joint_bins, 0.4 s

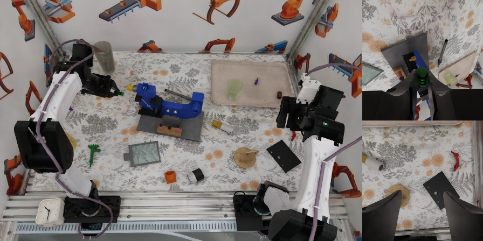R joints -22 55 61 -52 -13 -13, 240 -374 232, 70 -6 -71, -9 -100 0, 63. L joints -2 95 84 -54 6 -76, 388 240 180, 40 -14 -90, 87 -25 43, 14. Camera -172 7 954, 49 -2 -87, -1 -100 2

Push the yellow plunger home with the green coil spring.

128 128 128 128 128 128 167 121 126 127 128 124 114 0
